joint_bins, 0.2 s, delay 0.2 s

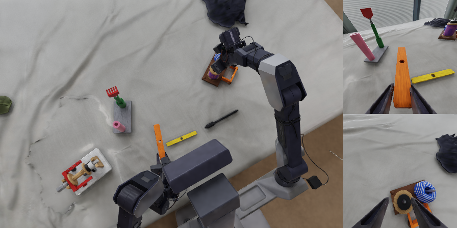R joints -5 113 -96 26 8 -18, 495 -353 160, 37 9 -93, 24 -97 0, 43. L joints -57 129 -29 -78 45 -3, 272 45 86, 73 -17 -66, -31 -95 -10, 26. Camera 222 29 1070, 19 -11 -98, -50 -87 0

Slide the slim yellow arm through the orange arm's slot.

135 125 139 123 129 118 114 129 128 127 128 128 129 0
